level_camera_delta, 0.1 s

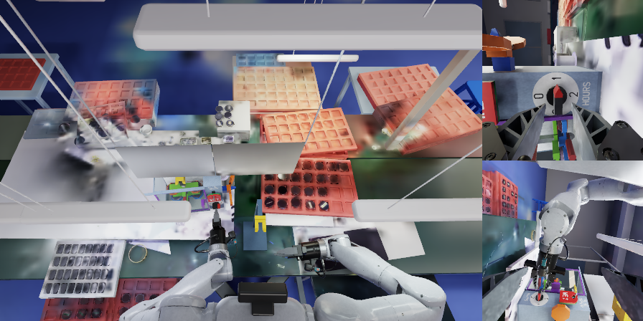R 157 1064 194, -100 0 -7, 0 -100 -9, 82. L -100 1134 377, -11 14 98, 2 99 -13, 29. Camera 1284, 1 87 49, 100 -1 0

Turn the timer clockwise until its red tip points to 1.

R500500500500500500501 L490489481500496476501
